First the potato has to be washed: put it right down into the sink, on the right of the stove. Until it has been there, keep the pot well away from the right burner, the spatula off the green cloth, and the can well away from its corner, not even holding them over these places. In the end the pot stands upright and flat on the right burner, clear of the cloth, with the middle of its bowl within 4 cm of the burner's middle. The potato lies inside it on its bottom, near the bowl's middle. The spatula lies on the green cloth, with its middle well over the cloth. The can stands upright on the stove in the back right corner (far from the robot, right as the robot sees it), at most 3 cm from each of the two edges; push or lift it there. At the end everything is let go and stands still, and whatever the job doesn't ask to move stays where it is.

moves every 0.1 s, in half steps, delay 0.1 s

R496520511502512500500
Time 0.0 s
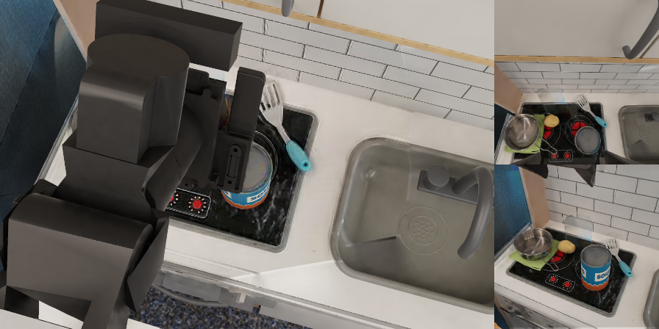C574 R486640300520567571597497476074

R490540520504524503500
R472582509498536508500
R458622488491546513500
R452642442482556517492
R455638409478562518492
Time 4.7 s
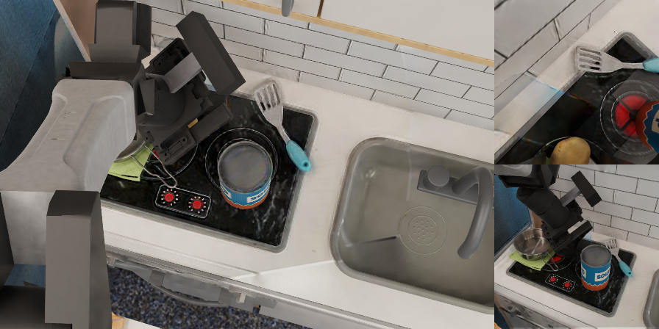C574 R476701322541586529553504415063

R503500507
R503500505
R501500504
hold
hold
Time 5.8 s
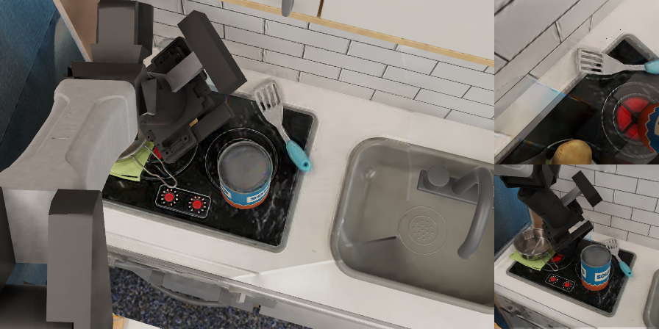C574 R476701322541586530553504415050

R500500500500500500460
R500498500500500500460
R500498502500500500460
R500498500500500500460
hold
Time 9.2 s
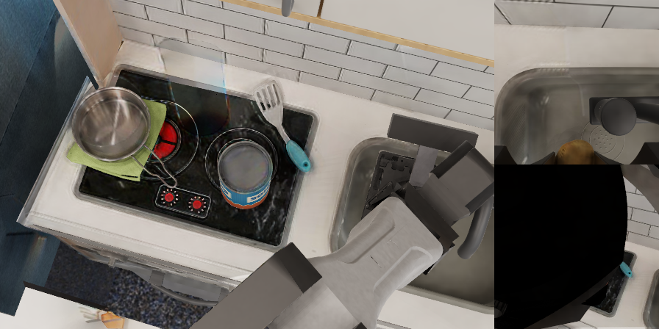C574 R545711293516589543597495475041

R498526500
R498514500
R498508498
R496508497
R495508497
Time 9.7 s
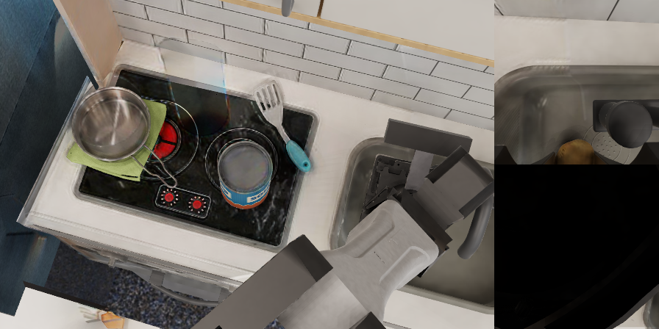C574 R546714293516588544597494476041

R495508495
R498504498500500500515
R500502500500500500515
R500500500500502500515
hold
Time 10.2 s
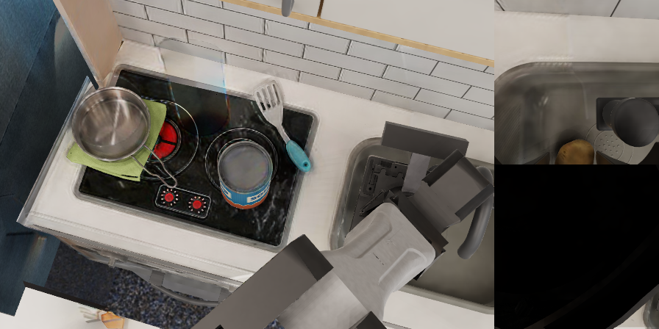C574 R545714293516588544597494476057

hold
hold
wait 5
R495468497497500504500
R489436496495500505500
R490402500497500504500
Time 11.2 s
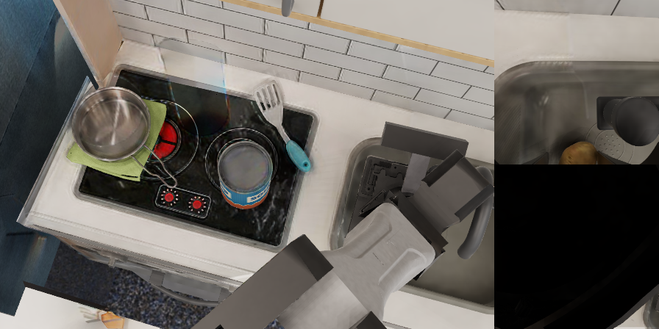C574 R543715292514590542597497476056

R500366512
R493370507508498491500
R474396489508498489500
R436424455509486494488
R405446432508474500488
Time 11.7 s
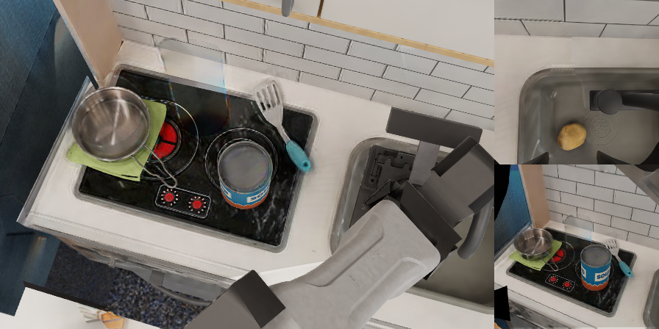C574 R540697289516588544597495476047

R386448428516452503491
R382436438526434503500
R404424469534426503500
R422420501536422503500
R453436552537416507500
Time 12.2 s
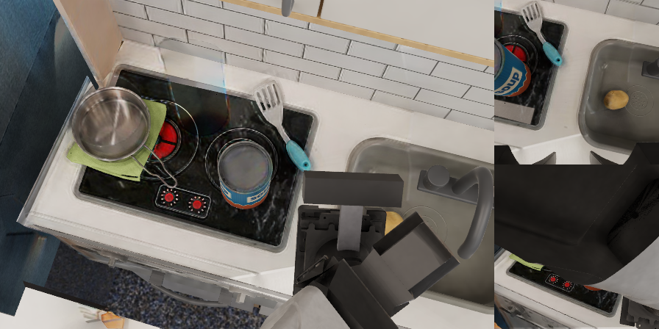C574 R519689276496583556600501507039

R471450586536414513500
R506464611532422512500
R521480618530432512500
R512500604523452509500
R503512590518470504500
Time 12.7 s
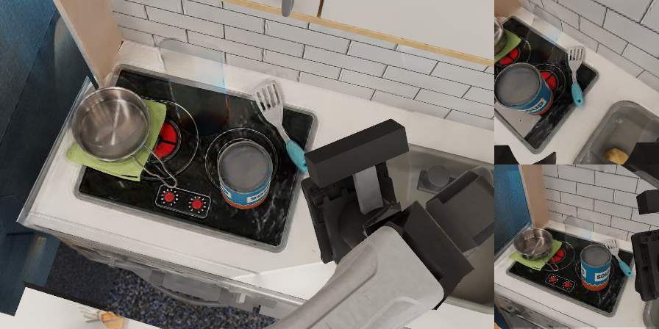C574 R524687294465572560588504547039

R482518562510482502500
R474518550506488501500
R487504536506492499500
R497494526509496498500
R503490517506500499500
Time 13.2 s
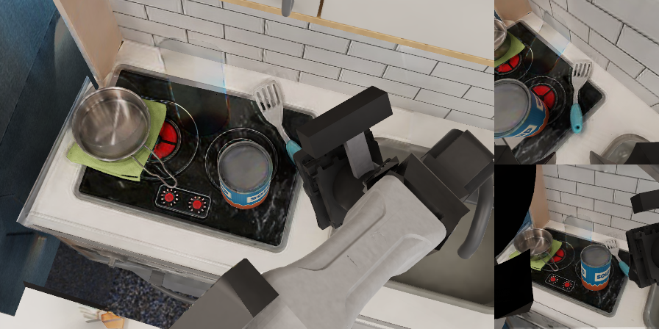C574 R519692302458570557584505555039

R503490515506500499500
R502490513
R500490512
R500490510
R502492509
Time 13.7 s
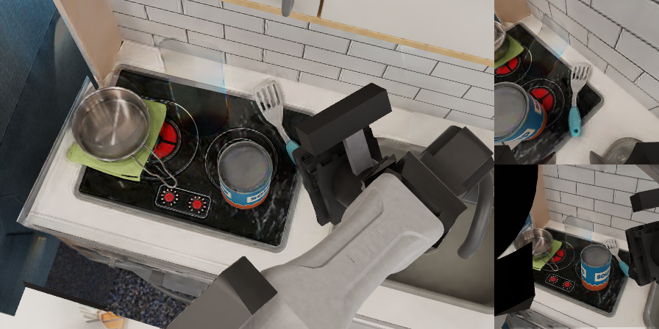C574 R519691302458570559584505554039

R503492507
R503494505
R503494505
R504496503
R504496503
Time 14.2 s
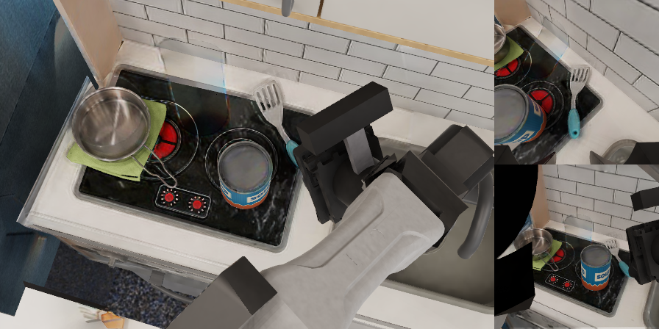C574 R519691303458569559584504554039

hold
hold
hold
hold
R493512523498500498500
R487522546499502494500
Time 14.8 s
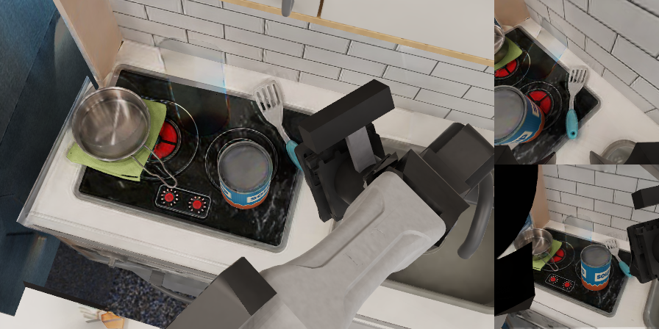C574 R520690304459569560584503554039

R479544557499500494500
R473562556497498495500
R478566530494498499500
R482564507491500502500
R491544494494502501500
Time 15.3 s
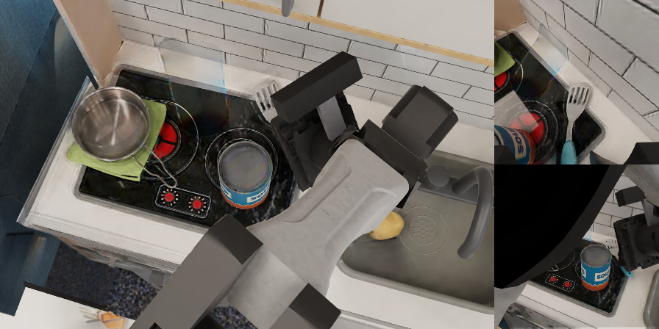C574 R513698314456568559582503558039

R498528487494504499500
R498522487494502499500
R499520485494502499500
R497520485494502499500
R497520485494502501500
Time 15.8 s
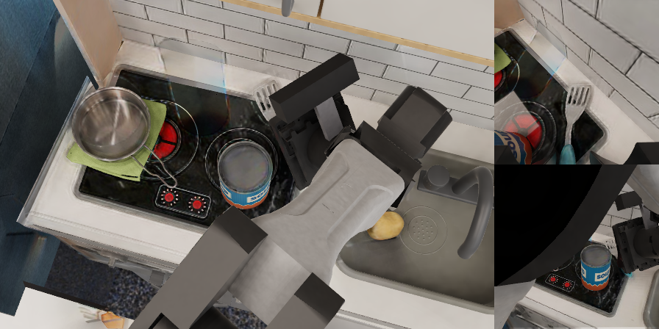C574 R513699315457568559582502557039

R497518485494502501500
R500510492
R499508494
R499506496
R498504498
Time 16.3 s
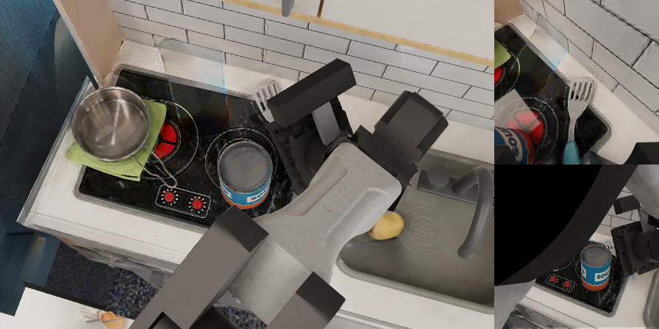C574 R513701313458570558583503556039

hold
hold
hold
hold
R500500500500500500461
R500500500500500500461
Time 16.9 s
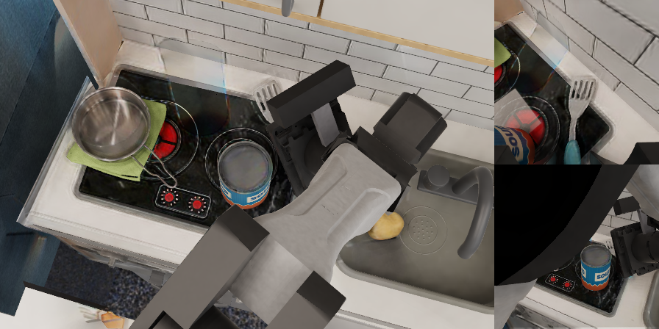C574 R513701313458570558583504556025

R500500500500500500475
R500500500500500500484
R500500500500500500484
R500500500500500500484
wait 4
R502472500
R502446500498502502490
R507428485498512502490
R515414474500522500490
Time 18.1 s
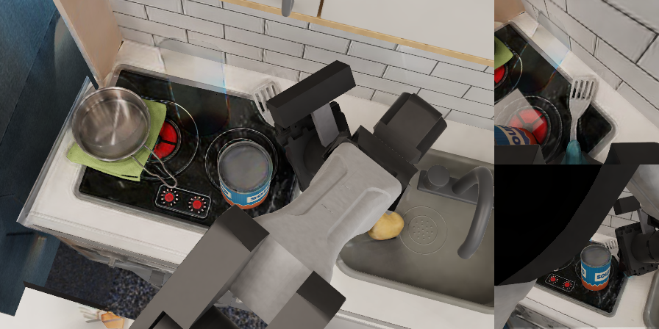C574 R512700312457570556583507555016

R535400456507540493490
R547398438512554490490
R547434420513562488490
R546466413515564487490
R530506418512556490490
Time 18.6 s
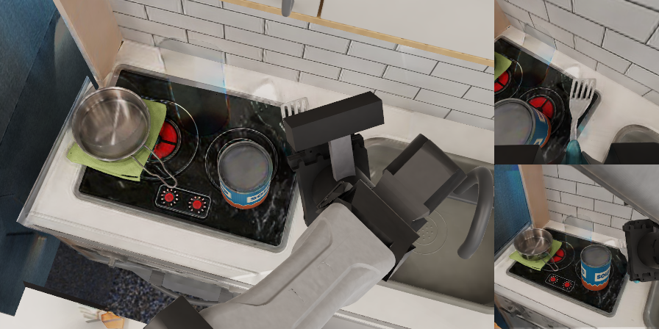C574 R517689296478570568596504527016

R523528427510548492490
R520532451508534491490
R518528469506524489490
R517514495506512489490
R512510511506504491490
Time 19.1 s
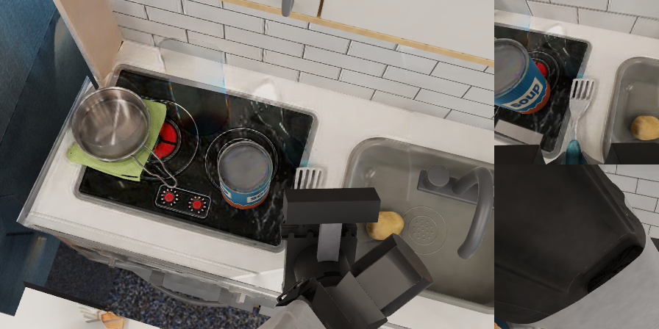C574 R514701282492571569600507505016

R511500514505500493490
R506500511505500495490
R503496507
R501496504
R501494504
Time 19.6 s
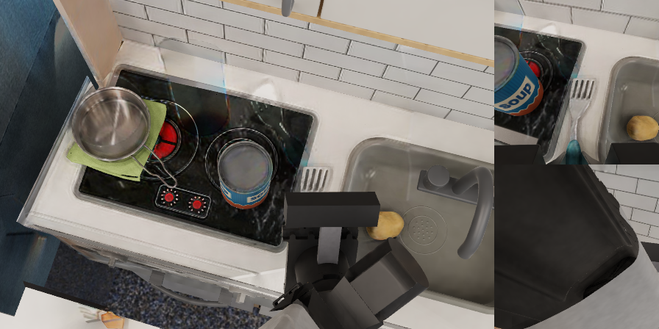C574 R516701283494570571600504503016

R501494504
R501494504500498498522
R502494502500498498522
R502494502500498498521
R502494502
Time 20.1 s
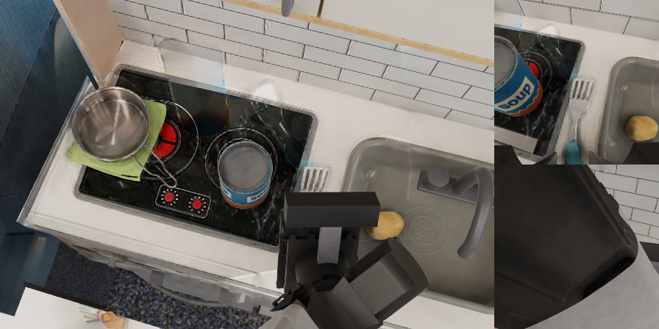C574 R516701283495570571600504503039

R502496502
R502494502
R502496502
R502496502
R504496501
R504496501
R504496501
R504494503
R505494503
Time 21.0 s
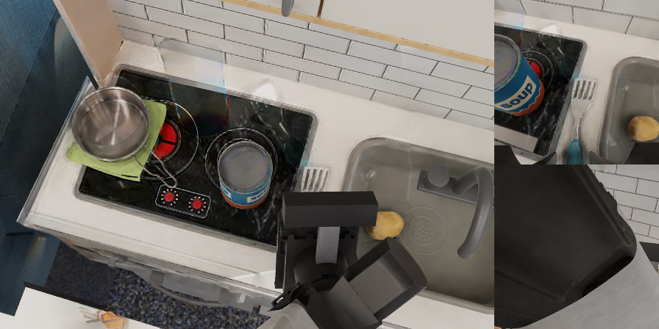C574 R516702283494570571600504504038

R505494503
R504496503
hold
hold
hold
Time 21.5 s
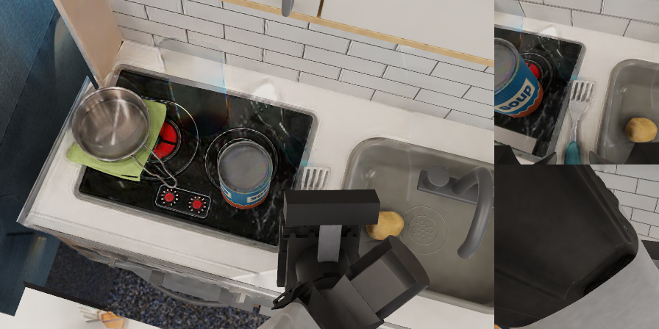C574 R516701284495570571600504504038

hold
R498474487499500504500
R495446475498500508500
R484420468496514507500
R472408464496528507500
R442410484501544506518
R420420502505554505518
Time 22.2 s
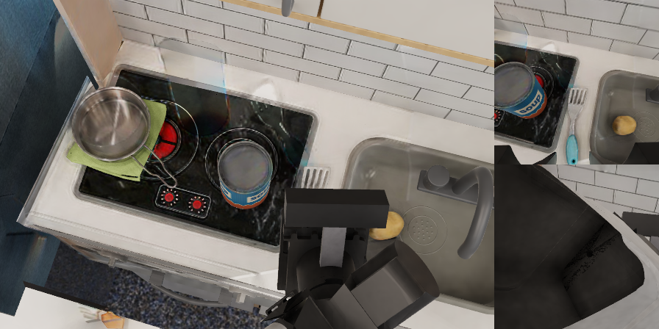C574 R517685281502568573600499497042

R390452509504550509527
R393474505504548509515
R423498507505538507509
R447514512503528507500
R476538518498518508500
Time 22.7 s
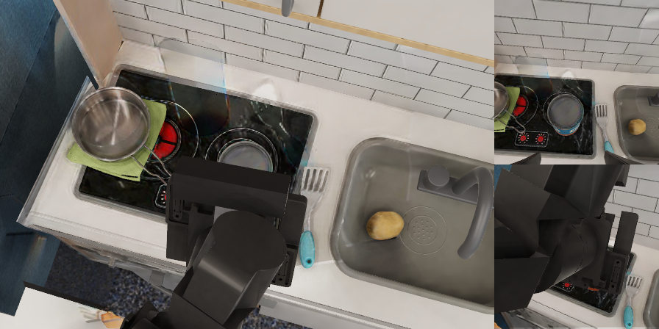C574 R495671286517562577598497481074

R494552519495510507500
R502548513495508507500
R501538506495506505500
R498524500
R498520500
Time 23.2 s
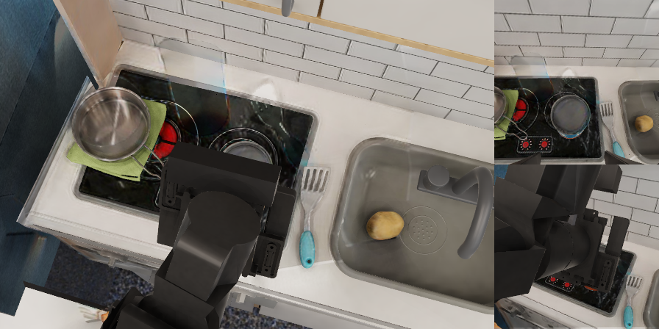C574 R494674288520563575597497476074

R496522497
R495524497
R495522497
R496518497
R498508500
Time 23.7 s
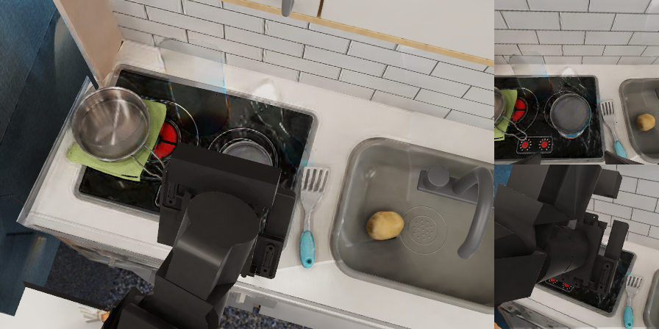C574 R494677288520564574597499475074

hold
hold
hold
hold
hold
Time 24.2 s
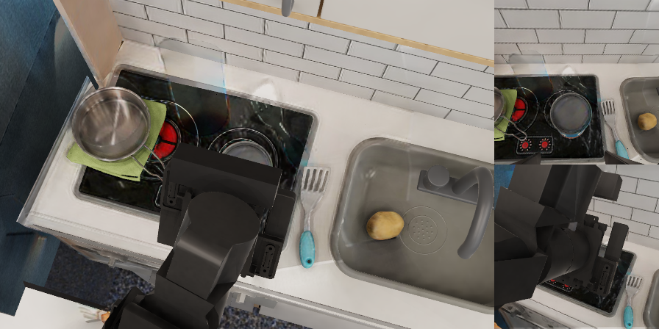C574 R494677288520564574597499475074

R509502524505500497500
R519506549511500494500
R526520576511500494500
R530524594513500494500
R528524587511500496500
R529510581513502494500
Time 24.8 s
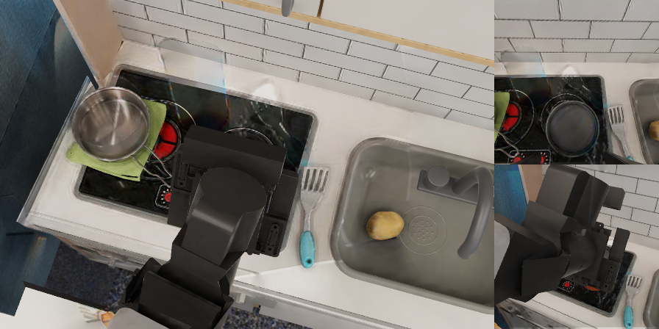C574 R495689297518567572597500476074

R525492568513502494500
R521488557511502494500
R514490533507500497500
R507496516504500499500
R506494509
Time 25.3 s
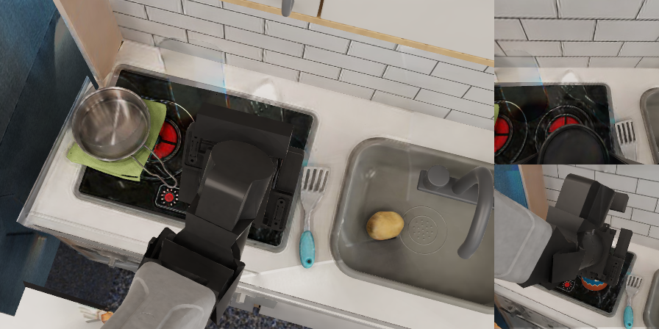C574 R497692303518566573597500476074

R506492509
R505494507
R505494505
R505496505
R505496505
R503494507
R503496505
R503494507
R503494507
R501494506
R501494506
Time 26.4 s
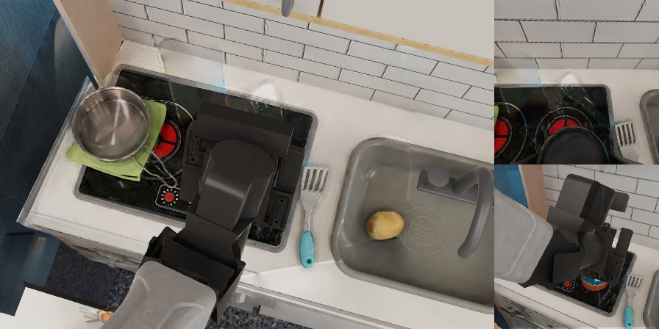C574 R497692303519565574597500476074

R501496504
hold
hold
hold
hold
R498500500500500500460
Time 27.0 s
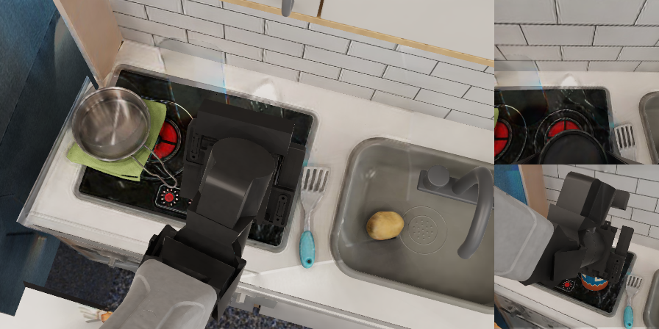C574 R497691304519565574597500476074

R498500500500500500460
R500500500500500500460
R502500498500502500460
R500500500500500500460
R500500500500500500460
